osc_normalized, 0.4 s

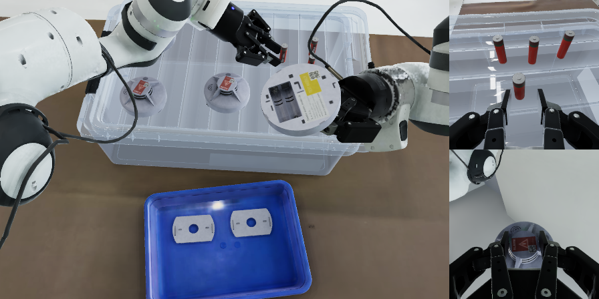R 320 -59 455, -54 72 44, -76 -64 11, 45. L 650 -47 205, -10 -81 -58, -99 12 1, 36. Camera 1 13 910, 50 4 -87, 7 -100 -1

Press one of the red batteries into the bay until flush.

[0.012, 0.000, 0.000, 0.000, 0.002, 0.005, 0.88, -0.002, -0.006, -0.004, 0.000, 0.002, -0.004, 0.35]
